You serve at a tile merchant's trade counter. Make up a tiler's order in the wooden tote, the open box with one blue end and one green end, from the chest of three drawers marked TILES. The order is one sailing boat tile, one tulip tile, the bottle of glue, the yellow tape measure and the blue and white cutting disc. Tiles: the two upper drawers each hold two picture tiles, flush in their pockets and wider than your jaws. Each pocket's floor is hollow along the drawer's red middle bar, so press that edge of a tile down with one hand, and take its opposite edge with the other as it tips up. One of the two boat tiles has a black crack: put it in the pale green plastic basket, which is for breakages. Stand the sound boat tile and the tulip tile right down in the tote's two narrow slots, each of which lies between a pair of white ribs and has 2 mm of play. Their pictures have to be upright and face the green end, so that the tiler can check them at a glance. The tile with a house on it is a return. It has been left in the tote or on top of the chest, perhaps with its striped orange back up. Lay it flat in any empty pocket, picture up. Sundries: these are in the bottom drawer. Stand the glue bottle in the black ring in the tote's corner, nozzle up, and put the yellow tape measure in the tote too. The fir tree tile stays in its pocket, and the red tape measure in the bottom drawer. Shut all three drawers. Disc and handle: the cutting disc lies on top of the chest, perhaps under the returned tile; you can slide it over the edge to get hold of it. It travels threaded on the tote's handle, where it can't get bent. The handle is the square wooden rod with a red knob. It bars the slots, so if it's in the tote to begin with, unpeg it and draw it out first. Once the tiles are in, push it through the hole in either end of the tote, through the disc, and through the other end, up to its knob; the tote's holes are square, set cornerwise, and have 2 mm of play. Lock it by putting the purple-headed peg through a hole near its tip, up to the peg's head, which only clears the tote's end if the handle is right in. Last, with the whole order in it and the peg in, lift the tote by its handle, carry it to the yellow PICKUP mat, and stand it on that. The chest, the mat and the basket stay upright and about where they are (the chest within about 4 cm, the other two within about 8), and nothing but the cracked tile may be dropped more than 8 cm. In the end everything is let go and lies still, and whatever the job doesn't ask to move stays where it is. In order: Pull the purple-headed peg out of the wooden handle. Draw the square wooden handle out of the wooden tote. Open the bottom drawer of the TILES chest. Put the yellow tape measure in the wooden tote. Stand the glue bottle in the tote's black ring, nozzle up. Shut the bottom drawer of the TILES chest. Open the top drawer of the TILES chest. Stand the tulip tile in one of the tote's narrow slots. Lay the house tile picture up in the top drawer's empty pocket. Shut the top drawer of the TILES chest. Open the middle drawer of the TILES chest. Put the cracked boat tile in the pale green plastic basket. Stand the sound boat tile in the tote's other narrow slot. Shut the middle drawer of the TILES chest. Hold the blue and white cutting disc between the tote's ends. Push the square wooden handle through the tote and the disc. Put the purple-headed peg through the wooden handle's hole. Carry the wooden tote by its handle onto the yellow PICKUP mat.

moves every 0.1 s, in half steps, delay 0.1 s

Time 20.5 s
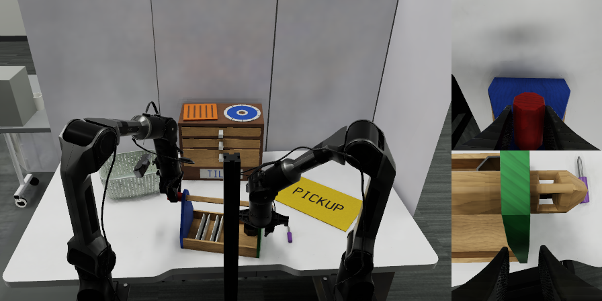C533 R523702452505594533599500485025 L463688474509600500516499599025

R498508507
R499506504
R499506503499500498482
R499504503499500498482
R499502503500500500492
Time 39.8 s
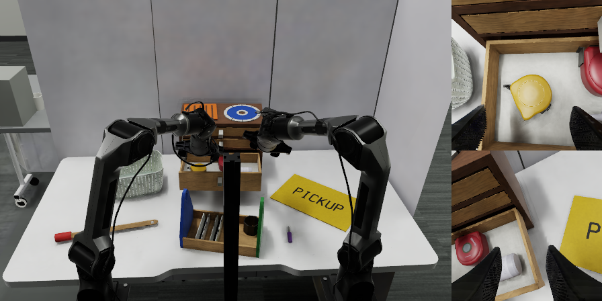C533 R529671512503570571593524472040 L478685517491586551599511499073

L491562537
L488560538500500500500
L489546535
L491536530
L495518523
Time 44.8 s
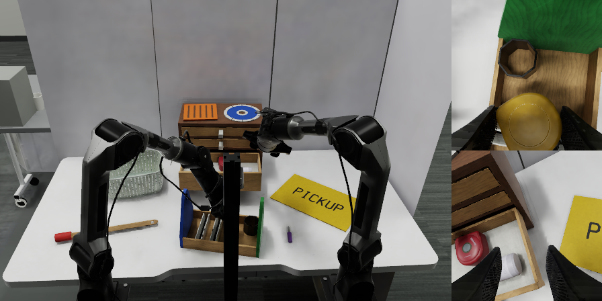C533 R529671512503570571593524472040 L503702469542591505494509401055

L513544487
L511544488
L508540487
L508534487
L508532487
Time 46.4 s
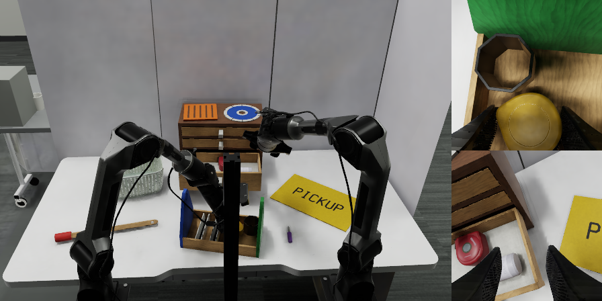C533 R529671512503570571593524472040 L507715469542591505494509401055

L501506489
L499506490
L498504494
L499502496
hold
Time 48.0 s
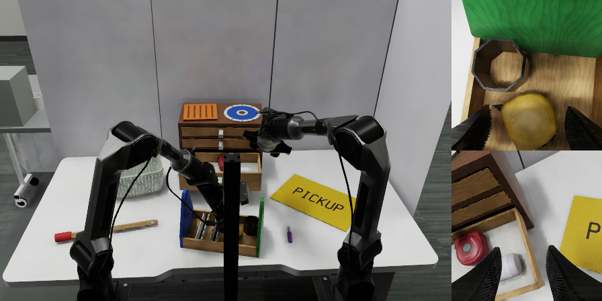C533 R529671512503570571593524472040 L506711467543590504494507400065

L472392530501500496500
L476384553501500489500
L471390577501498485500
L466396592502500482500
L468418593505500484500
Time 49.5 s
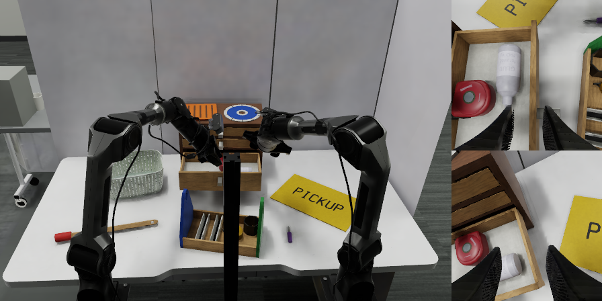C533 R529671512503570571593524472040 L494678505556582510499513401025

L482512546
L488516532499500498500
L493518522497502497500
L496520514
L496518512
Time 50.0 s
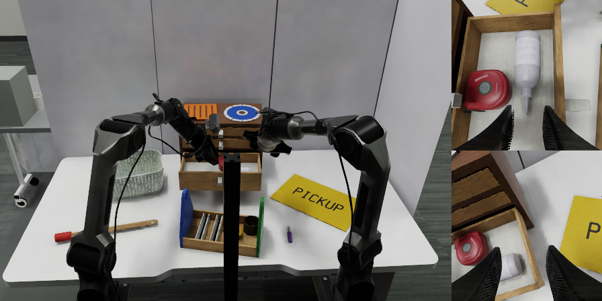C533 R529671512503570571593524472040 L491683512557582509499512401025

L495514510
L496512512497500499500
L494514513
L494514515
L495508510
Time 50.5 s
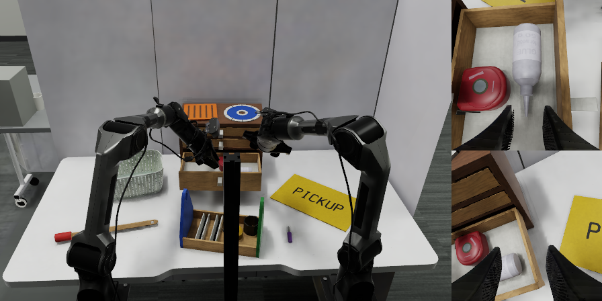C533 R529671512503570571593524472040 L491687513557582507498510401025

L497500510
L496496508
L496494508
L496496508
L496496508
L498496507
L499498504
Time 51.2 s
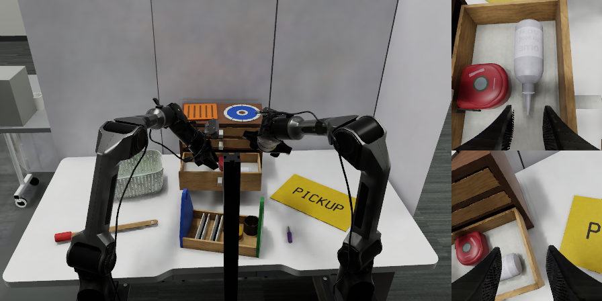C533 R529671512503570571593524472040 L491688514558581507498510401025

hold
hold
hold
L510516499
L523530501498502501500
L527538504
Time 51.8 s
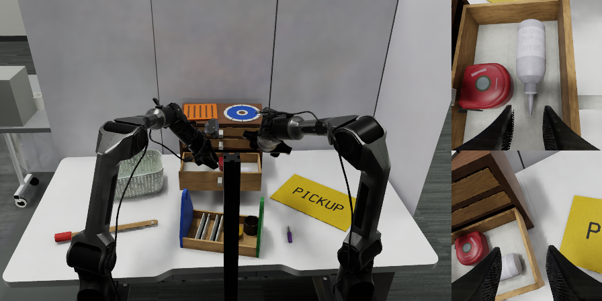C533 R529671512503570571593524472040 L491688515558581507498509400025

L532540502
L531530504
L527524506
L521518506
L520518504
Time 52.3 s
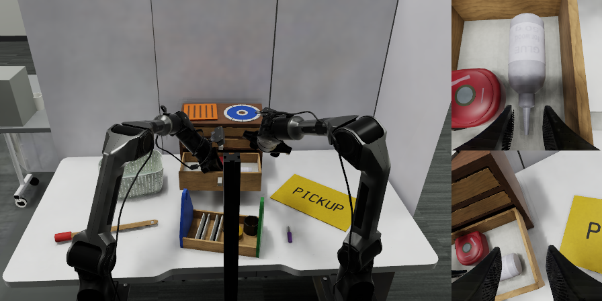C533 R529671512503570571593524472040 L495696515558582505498508400025

L515514501
L512510498
L509508497
L509508497
L509508495501502502476
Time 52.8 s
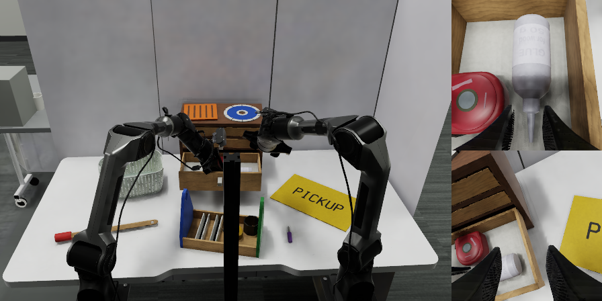C533 R529671512503570571593524472040 L496697516558581506498509400024

L509508495501502502476
L505504496501502502483
L504504499500502500483
L502504499500502500484
L501504497
L501504497
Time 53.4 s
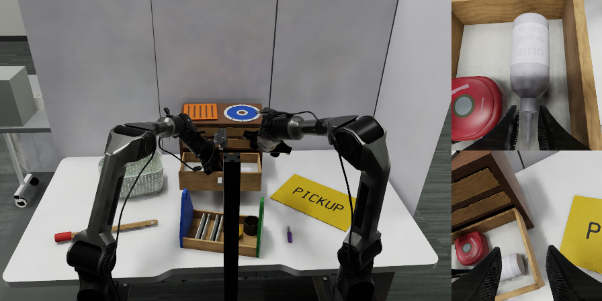C533 R529671512503570571593524472040 L497697515558581506497509400016

hold
L499480498
L499456498
L499438496
L496426495498496501495
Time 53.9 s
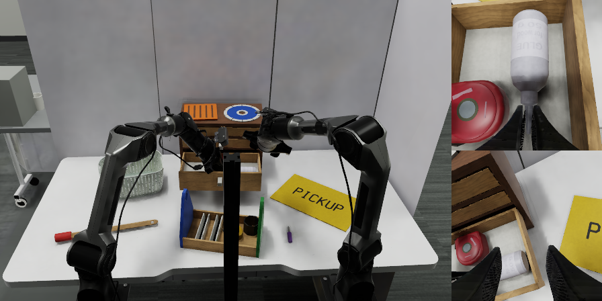C533 R529671512503570571593524472040 L498695515558581505497509400005

L493420492494490500495
L490420489491482499500
L489432479482474498496
L487442473476468498496
L487452467470466498496
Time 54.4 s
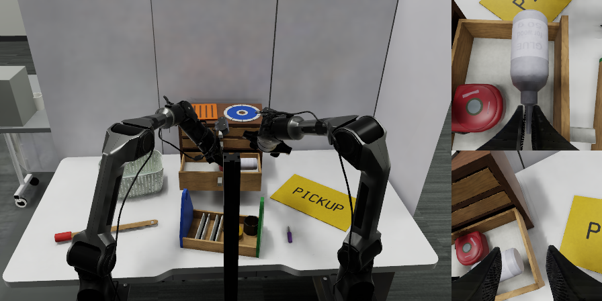C533 R529671512503570571593524472040 L498685512557582504506500400005

L485458463467464496496
L487460460467464496496
L491458461469462496496
L495458460468462494496
L499456460468464492496
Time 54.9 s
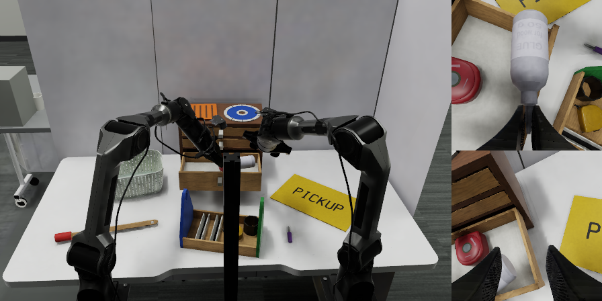C533 R529671512503570571593524472040 L497681505557582499530478407005

L503458459465464491496
L505458458465464491496
L507460458465466489496
L509460457465466489496
L511462458464466487496
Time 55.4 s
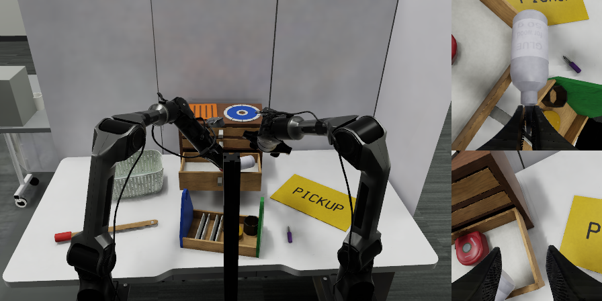C533 R529671512503570571593524472040 L498678497560579493550456425005

L513464458464468487496
L515466457464470487496
L516468459464470487496
L518468458463470485496
L518470460463470485496
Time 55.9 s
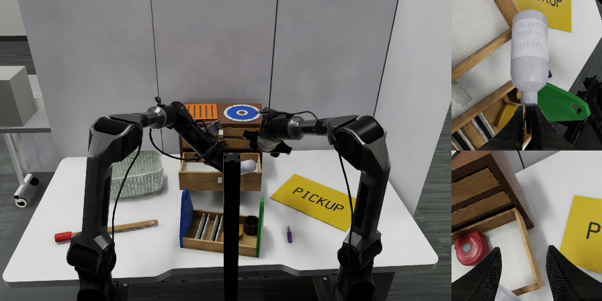C533 R529671512503570571593524472040 L501676489567573487560436452005

L519472464462472488496
L519474468462472488496
L518476471462472488496
L517478469463470489496
L518480473463470491496
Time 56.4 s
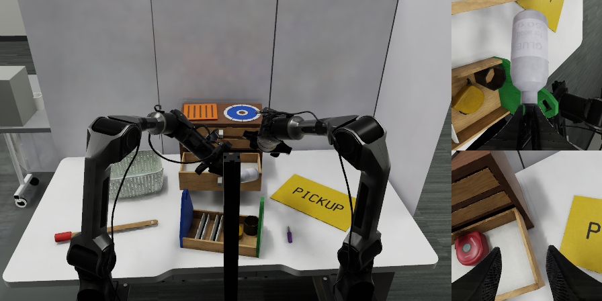C533 R529671512503570571593524472040 L505675481574564480562423485005

L517482475463472491496
L516484480464472493496
L514484480462472494496
L515486482463470496496
L514488485461470498496
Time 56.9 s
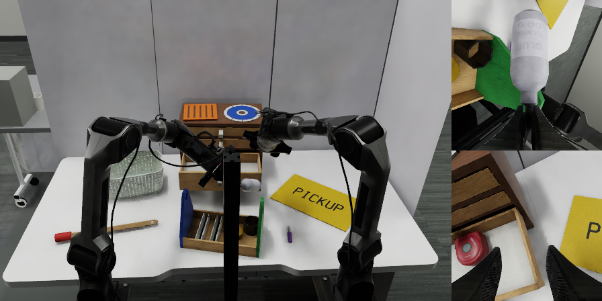C533 R529671512503570571593524472040 L509676475579557477561423519005

L513488487462470500496
L513490489462470500496
L512492492463470502496
L513492494463470504496
L512494498463470504496
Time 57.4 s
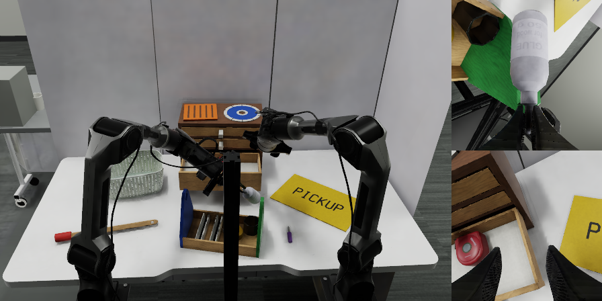C533 R529671512503570571593524472040 L512679472582553477556435551005

L513496500464470506496
L513498502462468507496
L513500502463468508496
L512502504461468509496
L513502506463468510496
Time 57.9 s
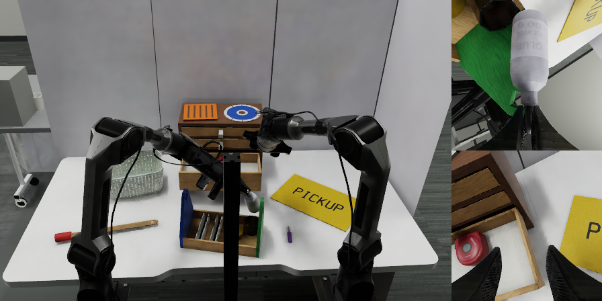C533 R529671512503570571593524472040 L515681471582553480547455576005

L511502509463466510496
L512502511463466510496
L508498510475476506496
L508496510476476504496
L511494513476474504496
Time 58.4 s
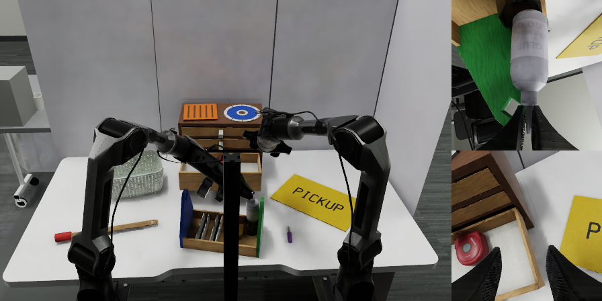C533 R529671512503570571593524472040 L518684471581556484534478592005

L509492514480476505496
L511492513477474506496
L511490515474472505496
L509490514480476503496
L507490508488486502496
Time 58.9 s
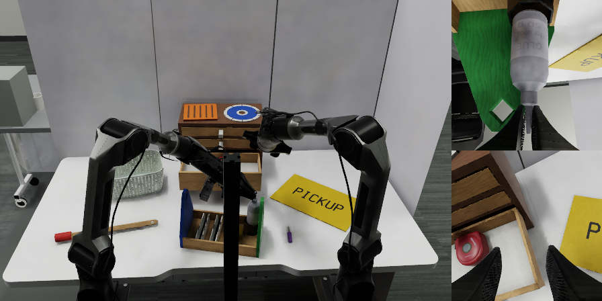C533 R529671512503570571593524472040 L519685473580558488518495598005

L506490504496494499496
L505488503
L504488501
L504488501
L504488501
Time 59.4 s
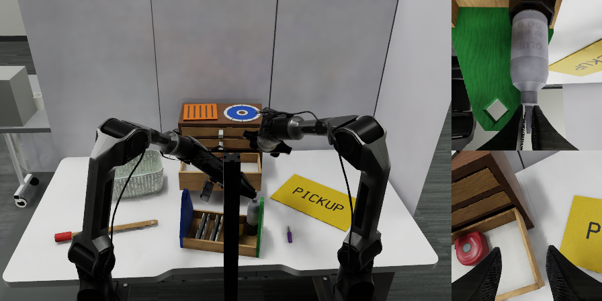C533 R529671512503570571593524472040 L520685474580559490514498599005

L504490501
L502490499
L500492500
L498494501
L498494501
L498494501
L497496497508500497496
L493496492515500495496
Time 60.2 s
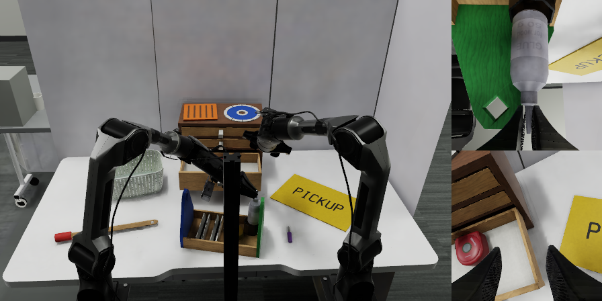C533 R529671512503570571593524472040 L520684474580558490514498599005

L492498488521500493496
L491500486523500492496
L491502486523500494496
L490502489523500494496
L492502494516498497496
